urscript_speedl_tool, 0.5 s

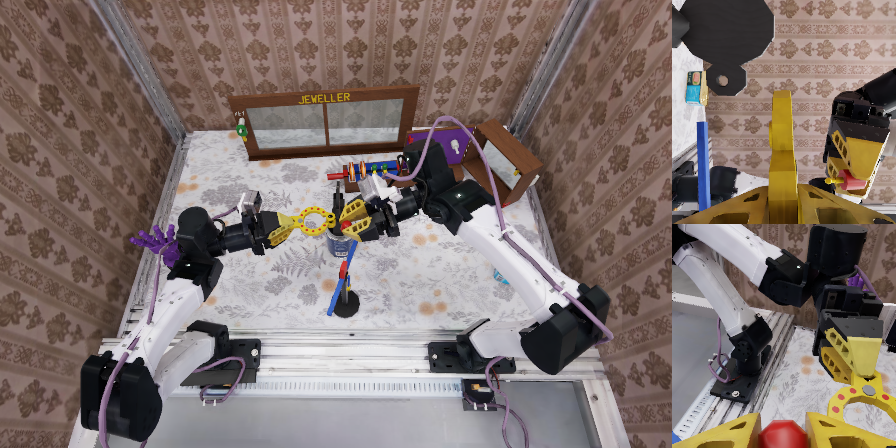R -3 598 346, -94 22 -25, -27 -6 96, 18. L -129 672 394, 96 1 27, 0 -100 4, 10. Camera 947, -3 86 50, 100 4 0

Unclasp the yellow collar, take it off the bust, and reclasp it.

speedl(in_tool([0.002, 0.077, 0.023, -0.14, -0.16, 0.13]), a=5) # right
rq_move(255) # right
speedl(in_tool([0.002, -0.003, 0.000, 0.00, 0.01, 0.00]), a=5) # left
rq_move(255) # left
